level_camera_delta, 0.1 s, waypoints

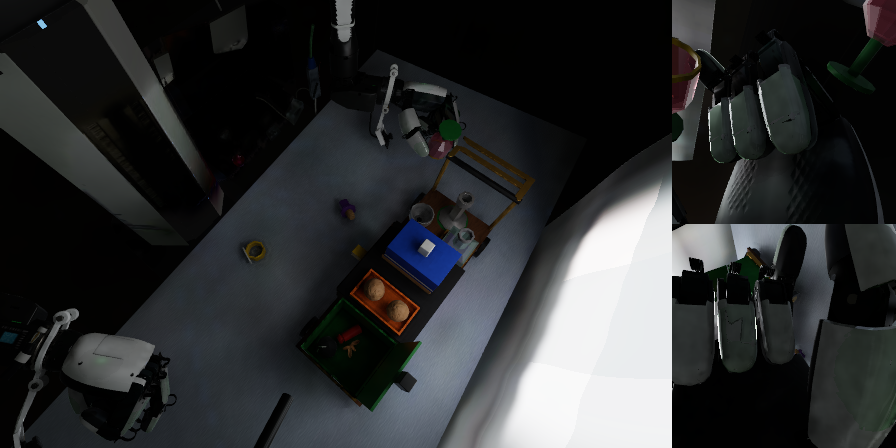R -283 567 -51, 4 94 -35, -100 1 -10, 25, tips 39 94 67, 40 43 72, 23 74 8, 39 72 -5, 53 72 -17. L 208 599 446, 31 -19 -93, 95 1 31, 43, tips 29 -107 73, 30 -38 76, 20 -74 9, 32 -73 -5, 47 -73 -20. Camera 717, 0 91 41, 100 0 0

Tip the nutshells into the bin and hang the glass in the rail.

R500500500500500500504t500500500i500501500m500500500r500500500 L507499495500500500457t500500500i500500500
